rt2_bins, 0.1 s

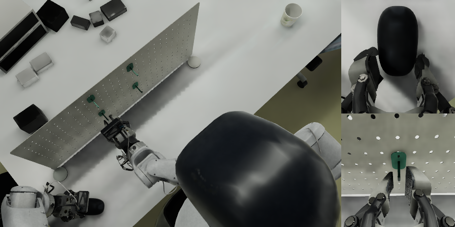R 509 46 167, 98 -1 -18, -1 -100 0, 17. L 370 320 28, -37 -38 -85, -72 69 1, 53. Camera 140 91 1248, 21 -20 -96, -68 -73 0

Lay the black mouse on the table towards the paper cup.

0 124 127 127 127 128 129 209 128 126 132 127 127 128 174
